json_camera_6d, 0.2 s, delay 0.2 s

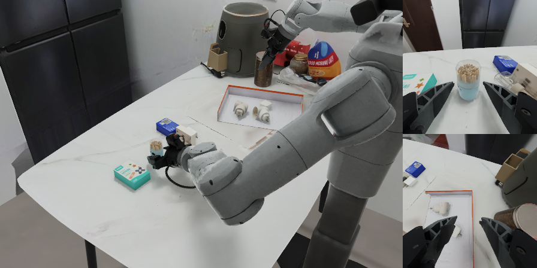R 245 -277 1477, -48 61 63, 29 -57 77, 52. L -146 65 1240, -63 -7 77, 72 -41 56, 62. Camera 817, 0 -81 -59
{"right": {"position": [0.245, -0.277, 1.477], "rotation": [-0.827, -0.554, -0.096, 0.290, -0.567, 0.771], "gripper": 0.052}, "left": {"position": [-0.146, 0.065, 1.240], "rotation": [-0.279, -0.910, -0.307, 0.723, -0.409, 0.557], "gripper": 0.062}}

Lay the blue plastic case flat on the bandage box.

{"right": {"position": [0.245, -0.277, 1.477], "rotation": [-0.826, -0.555, -0.096, 0.290, -0.565, 0.772], "gripper": 0.053}, "left": {"position": [-0.106, 0.056, 1.192], "rotation": [-0.306, -0.912, -0.275, 0.724, -0.410, 0.555], "gripper": 0.062}}
